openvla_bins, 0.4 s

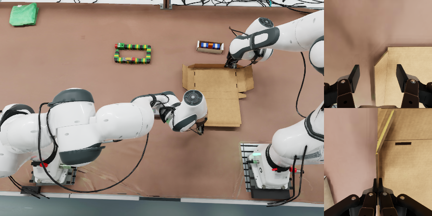R 371 -245 1211, -20 33 92, -4 94 -35, 4. L 206 86 1093, 25 35 90, 3 -93 36, 62. Camera 1094, -1 -35 -94

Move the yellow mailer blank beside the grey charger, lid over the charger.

128 127 128 128 128 128 0 128 128 128 128 128 128 179
